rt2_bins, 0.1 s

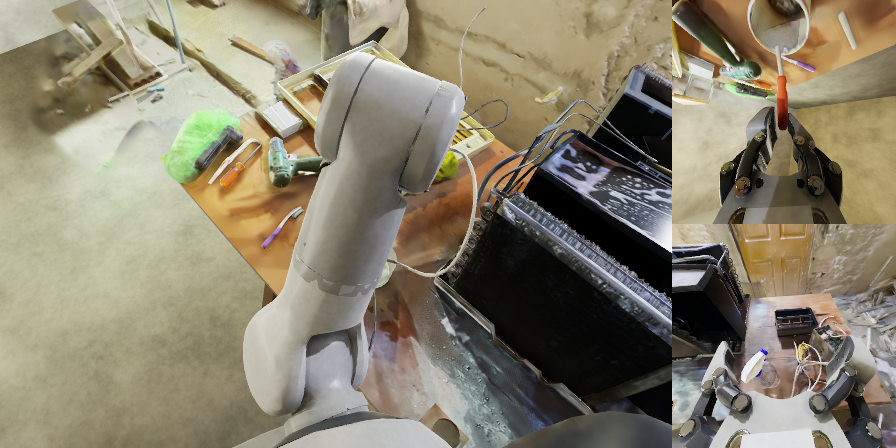R 457 -349 401, 93 26 -27, 26 -96 -1, 126. L 166 613 192, -44 39 -81, -49 -86 -14, 14. Camera -22 79 865, 20 52 -83, 93 -36 0

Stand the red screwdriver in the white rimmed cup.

0 128 128 128 128 128 128 0 128 128 128 128 128 128 255
